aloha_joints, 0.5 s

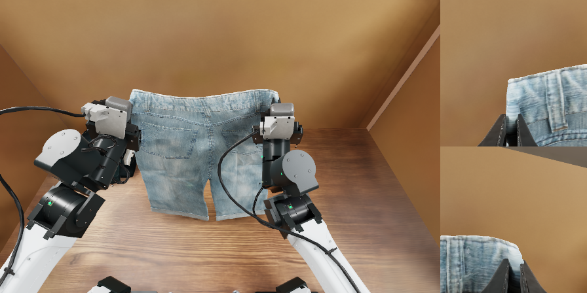R joints 22 61 60 26 26 -20, 347 -185 522, 92 -9 37, -15 -98 15, 9. L joints -23 61 74 -6 -16 21, 345 158 516, 99 -12 11, -8 -94 -33, 9. Camera -41 -67 838, 64 2 -77, 1 -100 -3
[-0.402, 1.070, 1.287, -0.105, -0.277, 0.373, 0.09, 0.383, 1.068, 1.044, 0.450, 0.445, -0.357, 0.10]

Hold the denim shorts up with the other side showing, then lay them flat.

[-0.315, 1.215, 1.283, -0.025, -0.176, 0.364, 0.00, 0.302, 1.232, 1.061, 0.504, 0.372, -0.303, 0.00]
